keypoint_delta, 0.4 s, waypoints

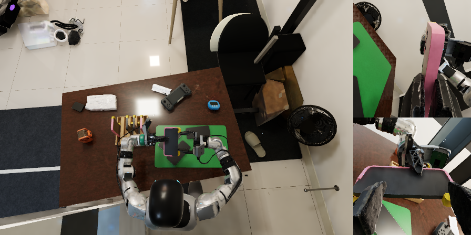R 10 918 215, -100 6 6, 2 -52 85, 74. L -62 939 237, 99 -11 3, -8 -85 -52, 10. Camera 1151, -1 94 35, 100 1 0

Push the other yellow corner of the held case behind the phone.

R505522519498500496500498506 L500500500501510505500492495
